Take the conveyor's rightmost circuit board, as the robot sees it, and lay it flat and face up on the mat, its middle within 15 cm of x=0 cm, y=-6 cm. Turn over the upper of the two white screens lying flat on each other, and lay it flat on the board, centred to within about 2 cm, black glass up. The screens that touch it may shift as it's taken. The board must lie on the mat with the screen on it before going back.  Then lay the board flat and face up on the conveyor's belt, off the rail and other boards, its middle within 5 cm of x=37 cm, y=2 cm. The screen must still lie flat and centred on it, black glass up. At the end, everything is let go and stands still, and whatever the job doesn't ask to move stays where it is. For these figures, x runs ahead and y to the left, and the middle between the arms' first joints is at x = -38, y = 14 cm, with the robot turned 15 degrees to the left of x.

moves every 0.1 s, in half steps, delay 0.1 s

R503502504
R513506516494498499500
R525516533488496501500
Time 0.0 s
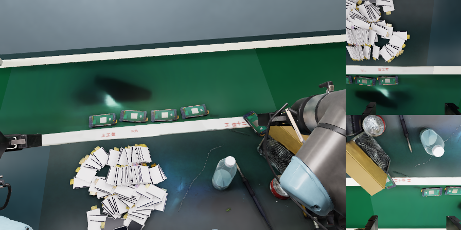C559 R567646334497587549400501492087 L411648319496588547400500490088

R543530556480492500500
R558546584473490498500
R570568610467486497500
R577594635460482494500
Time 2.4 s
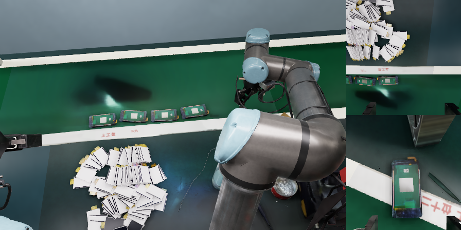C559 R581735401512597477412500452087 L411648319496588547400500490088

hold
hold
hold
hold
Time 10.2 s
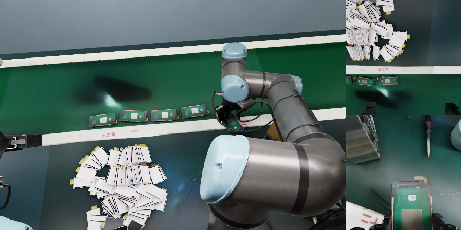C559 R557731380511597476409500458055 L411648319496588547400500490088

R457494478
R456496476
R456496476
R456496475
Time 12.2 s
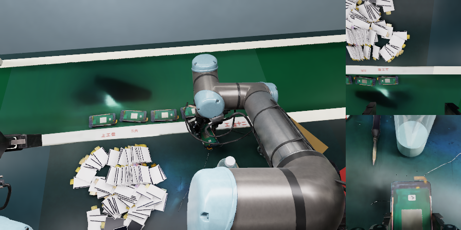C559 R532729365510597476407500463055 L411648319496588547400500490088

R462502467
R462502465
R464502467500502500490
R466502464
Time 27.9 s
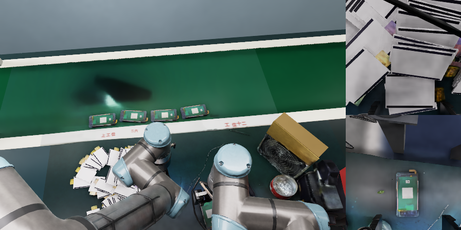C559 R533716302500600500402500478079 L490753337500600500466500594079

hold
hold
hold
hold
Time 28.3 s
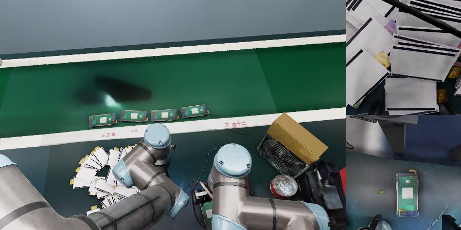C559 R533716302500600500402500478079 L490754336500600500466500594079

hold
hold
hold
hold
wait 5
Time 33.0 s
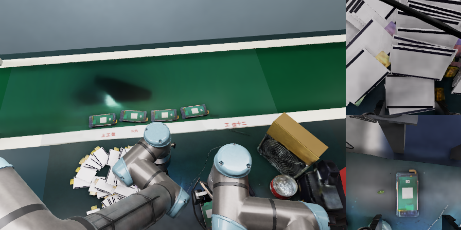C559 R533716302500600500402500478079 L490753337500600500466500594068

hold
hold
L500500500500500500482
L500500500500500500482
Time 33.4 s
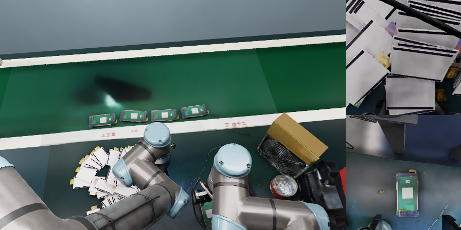C559 R533716302500600500402500478079 L490753336500600500466500594068

L500500500500500500482
hold
L500500500500500500488
L500500500500500500488
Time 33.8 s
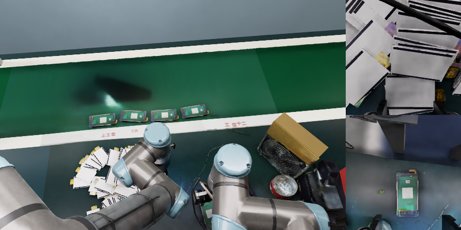C559 R533716302500600500402500478079 L490753337500600500466500594063

L500500500500500500488
L500498500501500496490
L500496500504500491490
L500492500507500482490
L502488500511500473490
L500482500515500462490
L500478500517500454490
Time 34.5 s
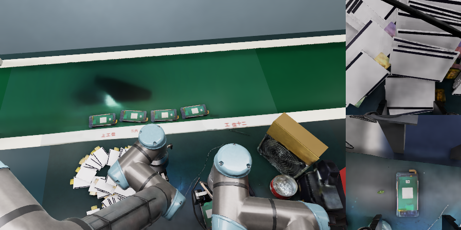C559 R533716302500600500402500478079 L490752337506600502466500594063

L500476500520500447490
L498474500521500443490
L498472498522500440490
L496470499522500440490
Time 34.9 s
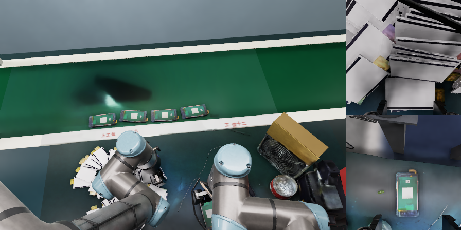C559 R533716302500600500402500478079 L490750337527596509466500594063

L498474498521500443490
R500498500 L498474498521500446490
R500488500 L504478499519500453490
R500478500 L508480500516500460490
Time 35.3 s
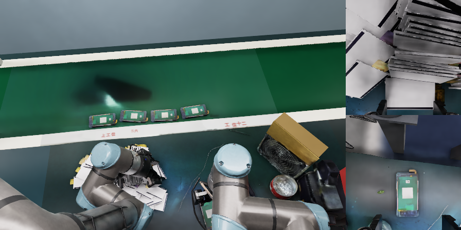C559 R533716302500600500402500478079 L490747337549585518466500594063

R500466500 L511484502512500471490
R500458500 L513488503508500480490
R500454500 L515490505505500485490
R500452500 L515492505504500489490
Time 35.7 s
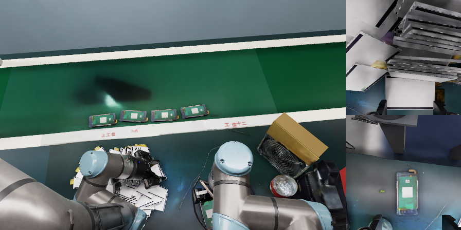C559 R533712302500600500402500478079 L491745337560577522466500594063

R498438502500500502500 L518480507506502489490
R499424504501498504500 L522468508510504488490
R493416514503496514490 L522444510516506487490
R488414523503492522490 L525424511521508483490
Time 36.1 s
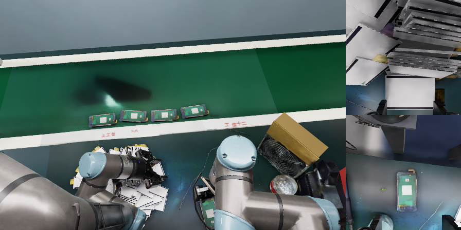C559 R533705302499600500402499478079 L493743337564573523466499594063

R487428527504490528490 L520422510521508485490
R487444527502490528490 L516426507521508485490
R487458527502490528494 L513434505518506488490
R487466527501490526500 L511440504516506490490
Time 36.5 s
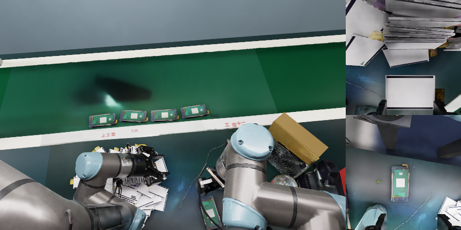C559 R532697305489599501404490474069 L496735339569567527469493595063

R487472527501490526500 L509444504514504491490
R490480520502492520500 L507458503511504494490
R490480520502492520500 L507458503511504494490
R490480520502492520500 L507458503511504494490
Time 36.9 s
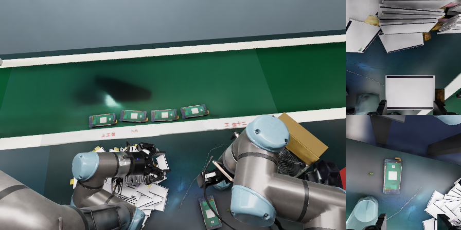C559 R530693308479598501407480471069 L497729339572563530471489595063

R490480522503492522500 L507454503512504491490
R489478525503490524500 L509450502512504491490
R489478525503490526500 L509448502514504491490
R490482520502492520500 L506458501511504494490
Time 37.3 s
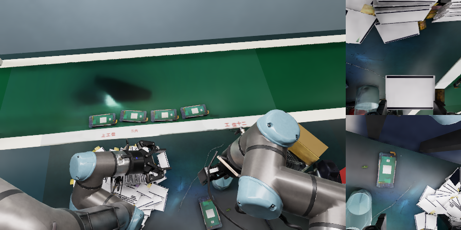C559 R529691311470596501410472467069 L497724339574560531472485595063

R490482520502492520500 L507458503511504494490
R490482520500492520500 L507458503511504494490
R490480522501492522500 L507454503513504493490
R489478525501492524500 L507450505514504491490
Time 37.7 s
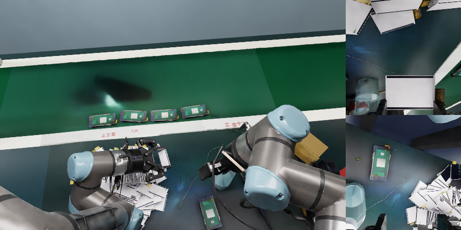C559 R528688313462593500414465464069 L498719339576556533473482595063

R489476525501490526500 L509446504514506491490
R490482520502492520500 L507458503511504494490
R490482520502492520500 L507456503511504494490
R490482520502492520500 L507456503511504494490
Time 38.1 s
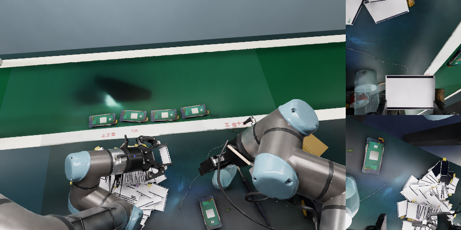C559 R527686316453588499419457460069 L499714340578552534474478594063

R490480522503492522500 L507452505512504491490
R489478525501492524500 L509448504514504491490
R489476525501492524500 L509446504514506491490
R492480520502492520500 L507458503511504494490
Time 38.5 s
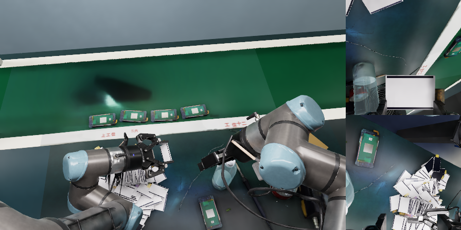C559 R525684319446584498424450457069 L500709340580548535475474593063

R492480520502492520500 L507456503511504494490
R490480520502492520500 L507456503511504494490
R490478522503492522500 L507452503513504493490
R489478525501492524500 L509448504514504491490
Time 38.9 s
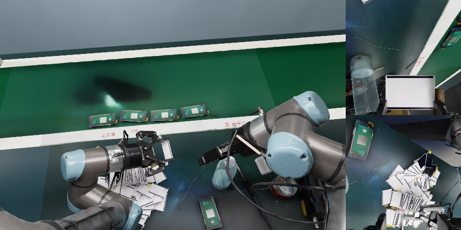C559 R524681321439579497430444454069 L501704340582544536476471592063

R489476527501490526500 L509446504514506491490
R492482520502492520500 L507458503511504494490
R492482520502492520500 L507456503511504494490
R490480520502492520500 L507456503511504494490
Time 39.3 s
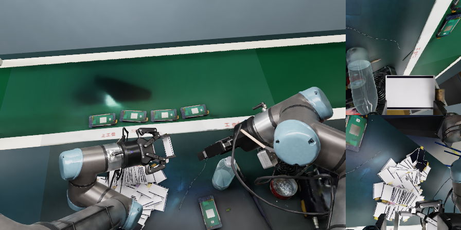C559 R523679324432573495438438452069 L501699341584540536477467591063

R490478522503492522500 L507452503512504491490
R489476525501492524500 L507448503514504491490
R489476527501490526500 L509446502514506491490
R492482520500494520500 L507458503511504494490
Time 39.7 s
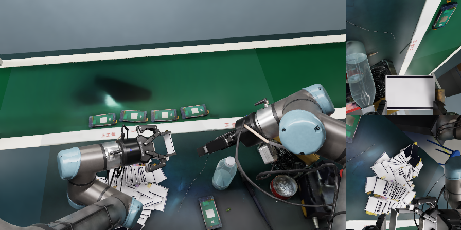C559 R522676326426566493445434449069 L502694341586536537477463590063

R492482520502492520500 L507456503511504494490
R492482520502492520500 L507456503511504494490
R490480522503492522500 L507452503513504493490
R489478525501492524500 L507448503514504491490
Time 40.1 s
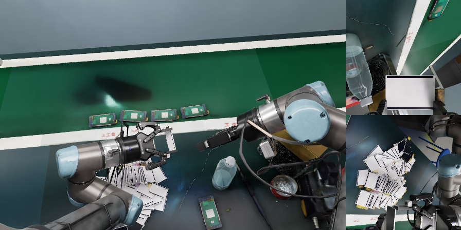C559 R521674329420560491453430447069 L503689341587532537478460589063

R489476527501490524500 L507446503514504491490
R492480520502492520500 L507458503511504494490
R492480520502492520500 L507456503511504494490
R490480520502492520500 L507456503511504494490
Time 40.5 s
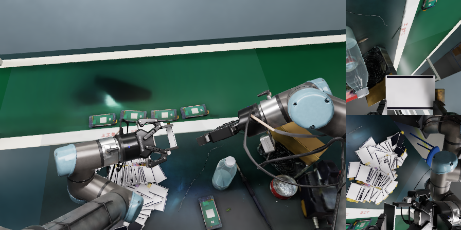C559 R520671332415552489462426445069 L504684341589527537478456587063

R490478522503492522500 L507452503513504493490
R489478525501492524500 L507448503514506491490
R489476525501490526500 L509446502514506491490
R490482520500492520500 L507458503513504493490
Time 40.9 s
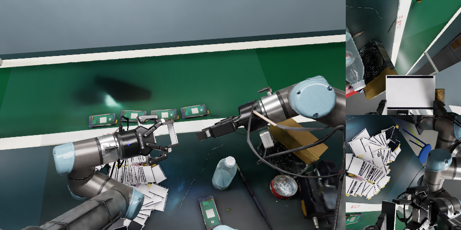C559 R519669334411544486470423443069 L505679342590523536478453585063

R490482520502492520500 L507458503511504494490
R490480520502492520500 L507458503511504494490
R490478522503492522500 L507454503513504493490
R488476523501492524500 L507448503512504491490
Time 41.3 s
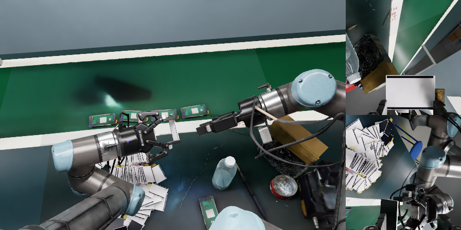C559 R518666337408537483479422441069 L505674342592519536478449583063

R489476525501490526500 L506446501514504491490
R490482520502492520500 L506456501511504494490
R492482520502492520500 L506456501511504494490
R492482520502492520500 L506458501511504494490
